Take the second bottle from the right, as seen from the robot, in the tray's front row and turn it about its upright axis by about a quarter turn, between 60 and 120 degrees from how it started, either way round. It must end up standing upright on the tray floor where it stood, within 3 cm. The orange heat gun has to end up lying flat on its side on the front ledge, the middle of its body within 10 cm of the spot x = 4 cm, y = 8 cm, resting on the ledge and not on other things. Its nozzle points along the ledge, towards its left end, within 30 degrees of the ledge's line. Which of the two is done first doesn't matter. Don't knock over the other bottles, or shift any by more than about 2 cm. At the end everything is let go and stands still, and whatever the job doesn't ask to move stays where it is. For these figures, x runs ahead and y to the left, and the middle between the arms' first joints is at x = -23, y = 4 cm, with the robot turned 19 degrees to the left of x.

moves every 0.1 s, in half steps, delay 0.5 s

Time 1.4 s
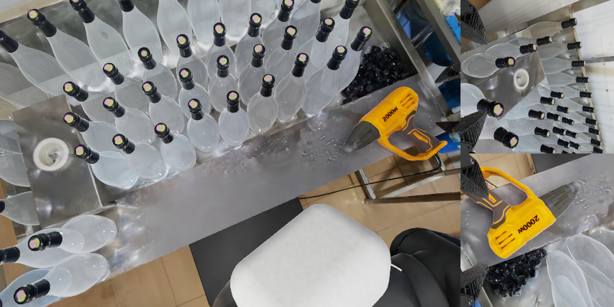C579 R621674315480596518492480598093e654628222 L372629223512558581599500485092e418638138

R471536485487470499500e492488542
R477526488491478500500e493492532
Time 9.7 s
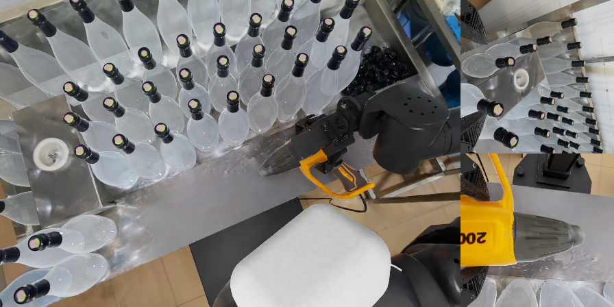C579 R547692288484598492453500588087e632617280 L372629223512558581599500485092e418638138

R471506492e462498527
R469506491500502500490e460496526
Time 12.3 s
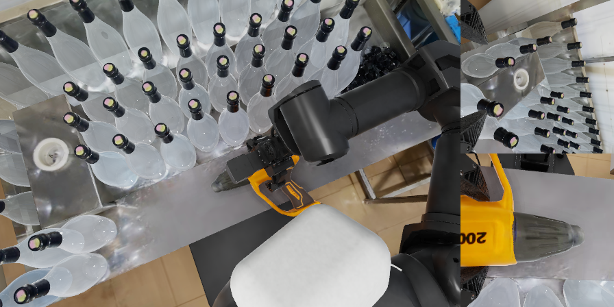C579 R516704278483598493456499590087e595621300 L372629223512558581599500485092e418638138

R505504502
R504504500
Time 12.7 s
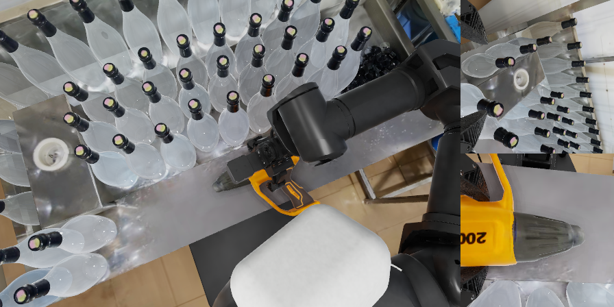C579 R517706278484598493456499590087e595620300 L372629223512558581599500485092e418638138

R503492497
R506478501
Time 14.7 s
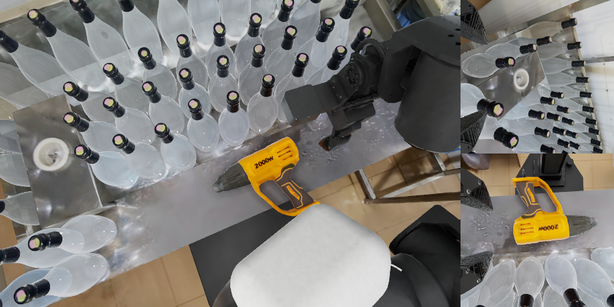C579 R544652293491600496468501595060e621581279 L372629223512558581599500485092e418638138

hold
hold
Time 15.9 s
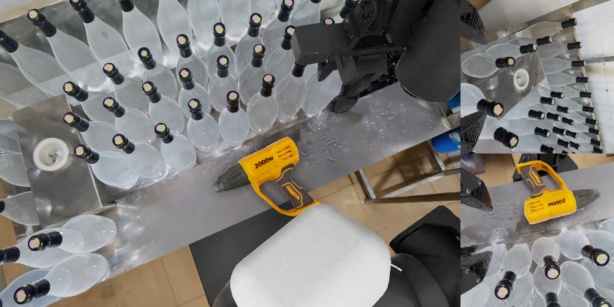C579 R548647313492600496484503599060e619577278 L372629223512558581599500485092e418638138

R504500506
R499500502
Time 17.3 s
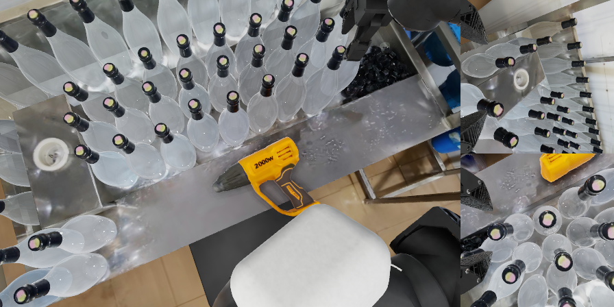C579 R561650339501600496504504600060e611575281 L372629223512558581599500485092e418638138

R500518496
R500512496
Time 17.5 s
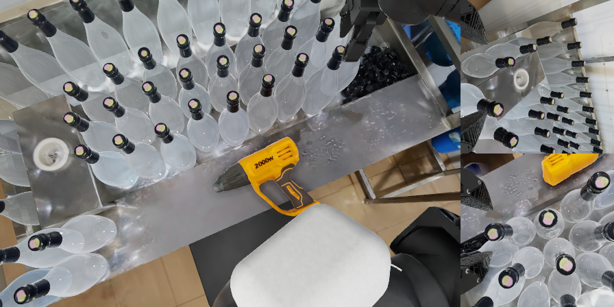C579 R562653340503600491504509600060e608575283 L372629223512558581599500485092e418638138

R499506497500500500460
R501502498500500500460
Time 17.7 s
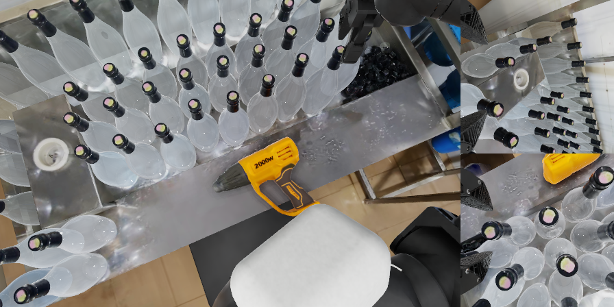C579 R562656340503600491505509599060e608577284 L372629223512558581599500485092e418638138

R500500500500500500460
R500500500500500500467
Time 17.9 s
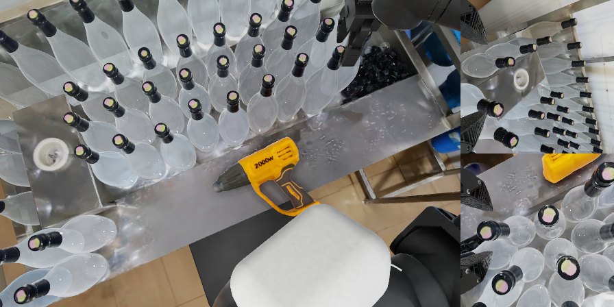C579 R562659339504599491505509599060e608578285 L372629223512558581599500485092e418638138

R498500499500500500470
R498500499500500500470
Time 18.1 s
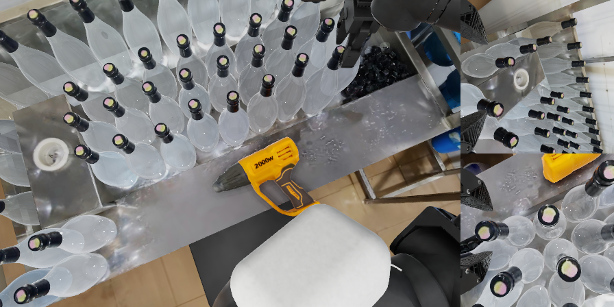C579 R562660339504599491505509599056e608578285 L372629223512558581599500485092e418638138

R500500500500500500470
R500500500499484502490
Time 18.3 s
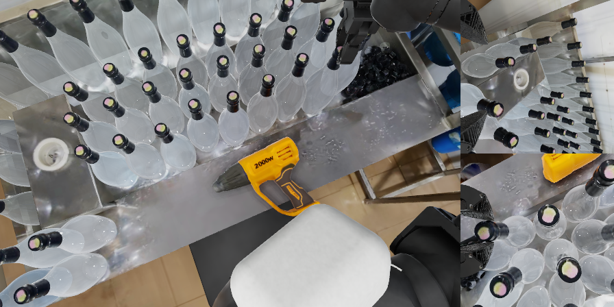C579 R562660339504599491505509599032e608578285 L372629223512558581599500485092e418638138

R500500500498468504490
R503500497498448505490
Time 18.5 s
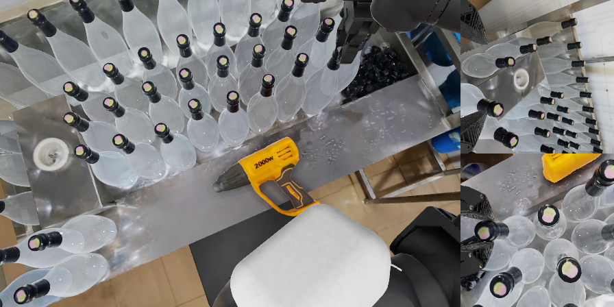C579 R562660339504599491505509599031e608578285 L372629223512558581599500485092e418638138

R503500497499432506490
R503500497497426507490
R504500500497426507490
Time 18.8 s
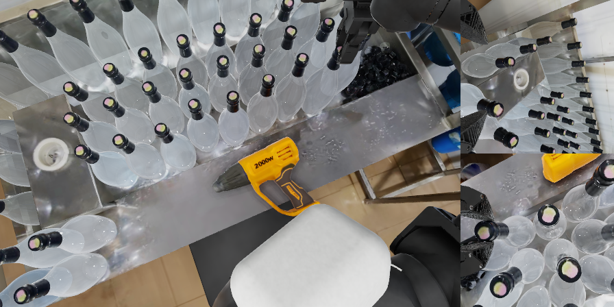C579 R562660339504599491502509600031e609578285 L372629223512558581599500485092e418638138

R505500502497430507490
R505500504499430508490
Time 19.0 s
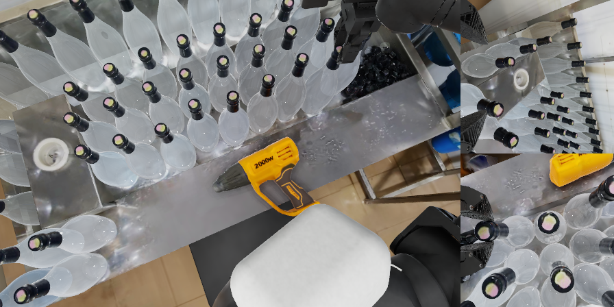C579 R562660339503599491492510599031e610579284 L372629223512558581599500485092e418638138

R503500503499428508490
R503500503497428507490
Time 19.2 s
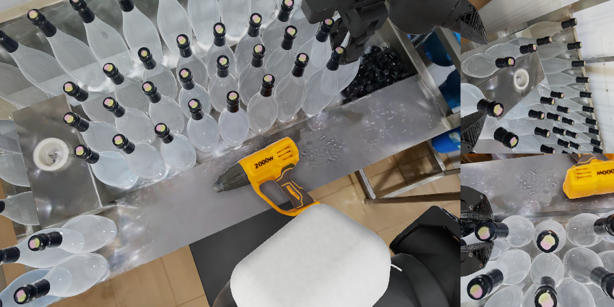C579 R561660339504600491460510591031e615581283 L372629223512558581599500485092e418638138

R502500505498444505490e478502516
R501500507498462504490e475496513
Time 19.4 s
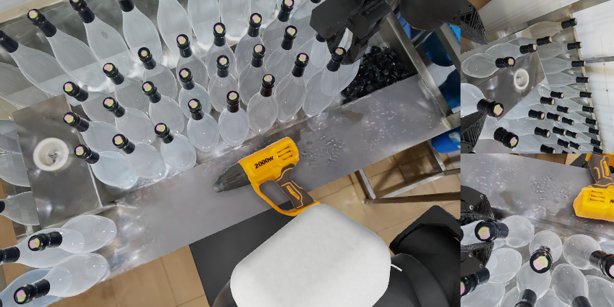C579 R562660339504599491436510576031e617583283 L372629223512558581599500485092e418638138

R502500505500482500530
R503500503500496500530
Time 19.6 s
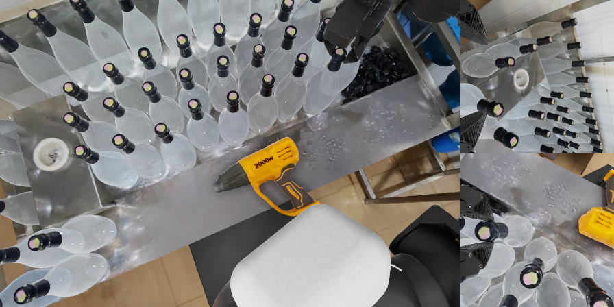C579 R562660339504600491421508561031e618585283 L372629223512558581599500485092e418638138

R502500501500500500527
R502500501500500500512
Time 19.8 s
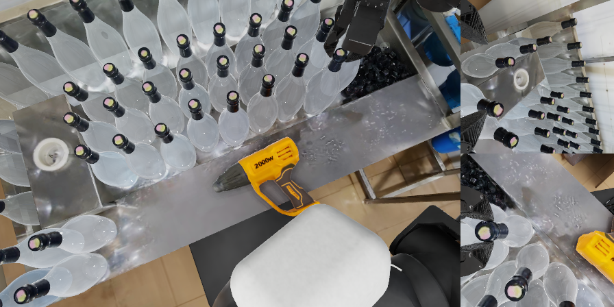C579 R562660338503600491407507536031e617588285 L372629223512558581599500485092e418638138

hold
hold
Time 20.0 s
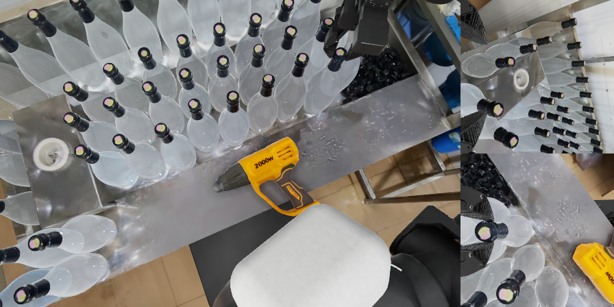C579 R562660339503599491402505521031e615587286 L372629223512558581599500485092e418638138

hold
hold
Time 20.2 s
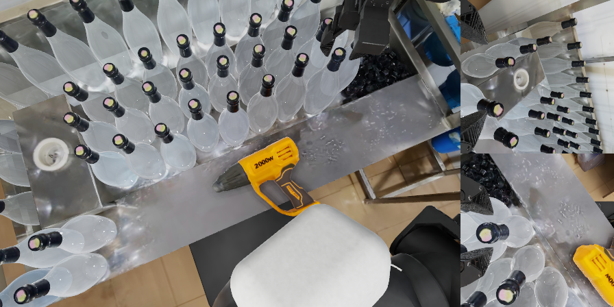C579 R562660339503600491402505520052e614587287 L372629223512558581599500485092e418638138

R500484500
R500470500
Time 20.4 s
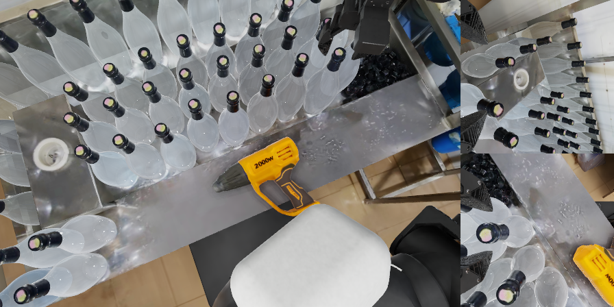C579 R562660339503600491402505520059e614587287 L372629223512558581599500485092e418638138

R497436503
R497410503
R496424505e480456487
R497450503e480458487
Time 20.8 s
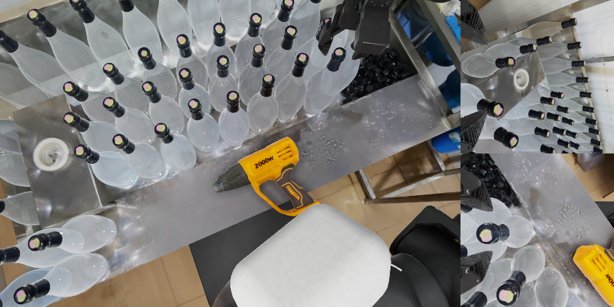C579 R562659339503599490402505520059e614587287 L372629223512558581599500485092e418638138

R505478502
R503492503
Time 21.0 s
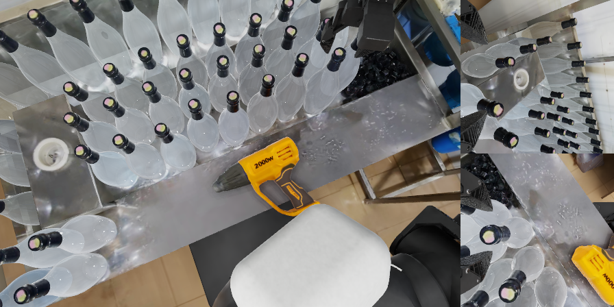C579 R563656339504599490402506520059e614586286 L372629223512558581599500485092e418638138

hold
hold
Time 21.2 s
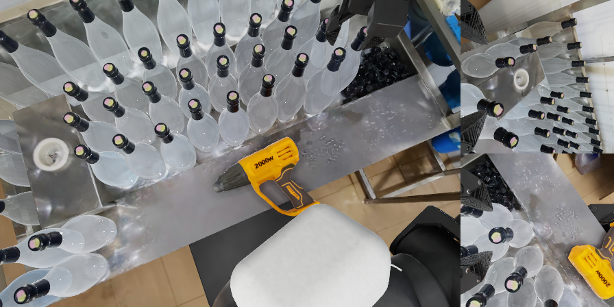C579 R562647339503599490402505519059e613583285 L372629223512558581599500485092e418638138

hold
hold
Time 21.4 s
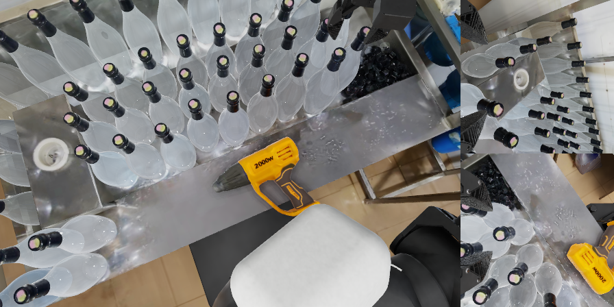C579 R562643339503599490402505519059e611580284 L372629223512558581599500485092e418638138

hold
hold
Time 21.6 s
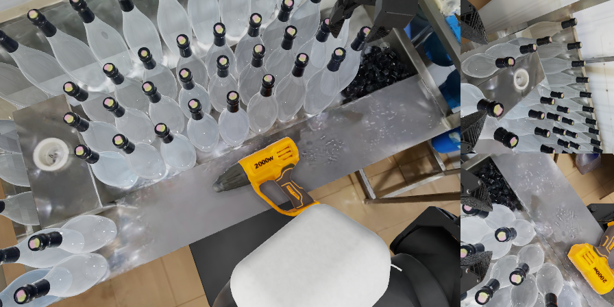C579 R562642339503600491402505520059e611579284 L372629223512558581599500485092e418638138

hold
hold
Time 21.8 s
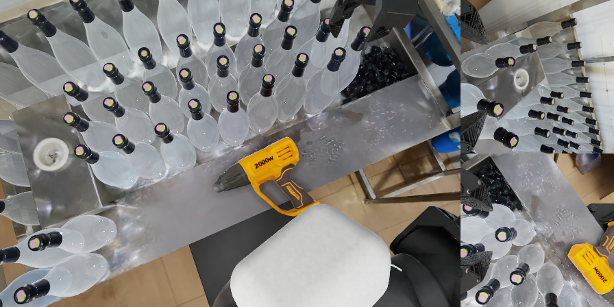C579 R562642339503600491402505520059e611579284 L372629223512558581599500485092e418638138

hold
hold
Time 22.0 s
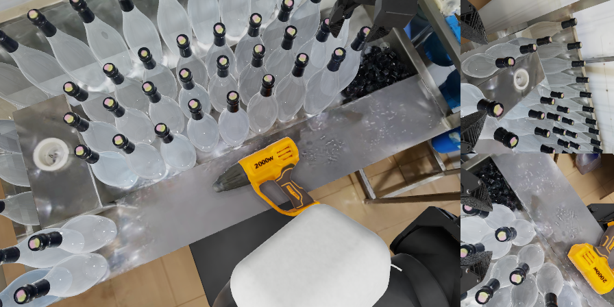C579 R562642339503600491402505520059e610579284 L372629223512558581599500485092e418638138

hold
hold
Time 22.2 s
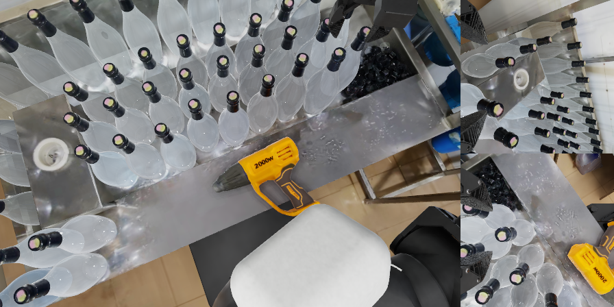C579 R562642339503600491402505520059e610579284 L372629223512558581599500485092e418638138

hold
hold
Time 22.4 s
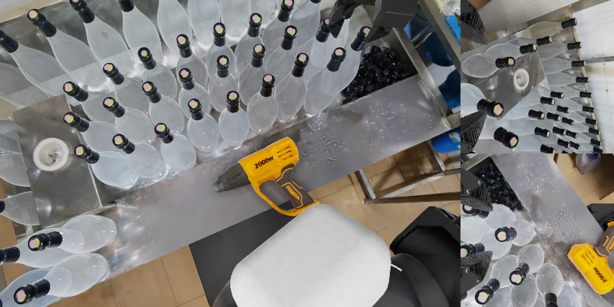C579 R562642339503600491402505520059e610579284 L372629223512558581599500485092e418638138

hold
hold
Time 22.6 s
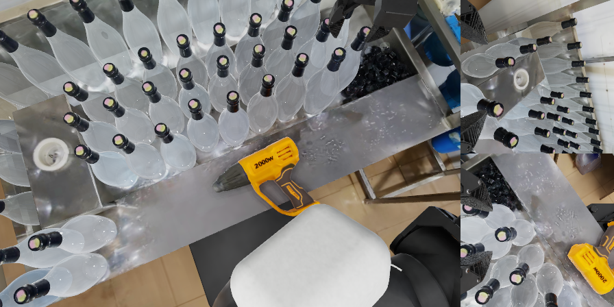C579 R562642339503600491402505520059e610579284 L372629223512558581599500485092e418638138

done
